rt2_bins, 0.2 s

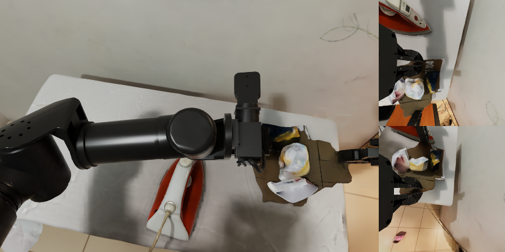R 519 -341 92, 29 29 -91, 21 -95 -23, 11. L 496 -115 95, 39 -16 -90, 10 -97 22, 10. Camera 159 -32 711, 51 11 -85, 21 -98 0

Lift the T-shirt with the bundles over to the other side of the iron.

0 128 130 131 128 128 128 255 128 130 130 128 128 128 255
